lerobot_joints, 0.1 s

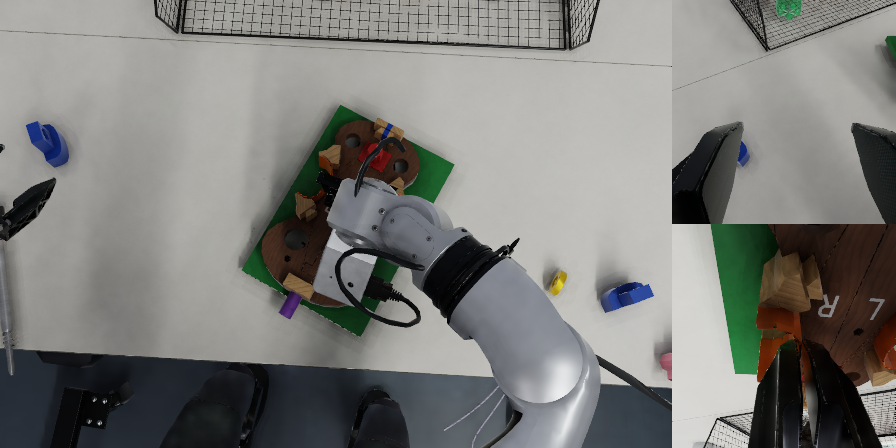R joints -100 -32 90 19 -13 -19 68, 336 -32 80, 25 -4 -97, 17 99 0, 3. L joints 14 69 47 -12 -54 50 -38, 281 307 171, 81 -29 -50, -34 -94 0, 60. Camera 144 -33 823, 22 5 -97, 21 -98 0
{"right_j1.pos": -99.9, "right_j2.pos": -31.9, "right_j3.pos": 90.4, "right_j4.pos": 18.9, "right_j5.pos": -12.6, "right_j6.pos": -18.5, "right_j7.pos": 67.9, "right_grip.pos": 3, "left_j1.pos": 14.3, "left_j2.pos": 68.7, "left_j3.pos": 46.9, "left_j4.pos": -12.0, "left_j5.pos": -53.8, "left_j6.pos": 49.7, "left_j7.pos": -38.5, "left_grip.pos": 73}

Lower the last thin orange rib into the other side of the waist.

{"right_j1.pos": -99.0, "right_j2.pos": -31.2, "right_j3.pos": 90.9, "right_j4.pos": 19.4, "right_j5.pos": -13.5, "right_j6.pos": -18.0, "right_j7.pos": 67.0, "right_grip.pos": 1, "left_j1.pos": 14.3, "left_j2.pos": 68.7, "left_j3.pos": 46.9, "left_j4.pos": -12.0, "left_j5.pos": -53.8, "left_j6.pos": 49.7, "left_j7.pos": -38.5, "left_grip.pos": 74}
